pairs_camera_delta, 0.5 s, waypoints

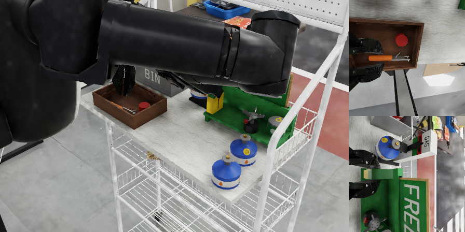R 118 -67 1107, 48 27 83, 74 38 -56, 24. L -162 -75 1177, -10 99 1, -62 -6 -78, 23. Camera 720, 0 -82 -57

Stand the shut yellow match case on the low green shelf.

R: position x=-7 y=-1 z=-8 rotation rx=-0.1 ry=+0.2 rz=-0.3 grip=+15 | L: position x=-7 y=+42 z=+1 rotation rx=+0.0 ry=-0.1 rz=+0.1 grip=-1
